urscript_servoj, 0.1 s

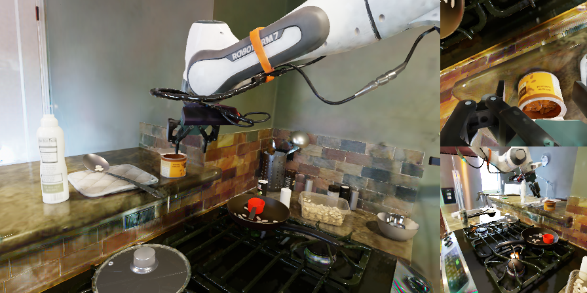R joints 16 17 -16 -94 -11 130 34, 730 -19 276, 32 -20 -92, 48 88 -2, 76. Camera 225 481 447, 61 -77 -21, -77 -63 8
servoj([0.2726, 0.2937, -0.2733, -1.6448, -0.1887, 2.2759, 0.5997])
rq_move(34)

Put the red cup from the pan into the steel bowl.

servoj([0.3163, 0.1353, -0.3586, -1.9509, -0.4115, 2.4175, 0.9600])
rq_move(35)
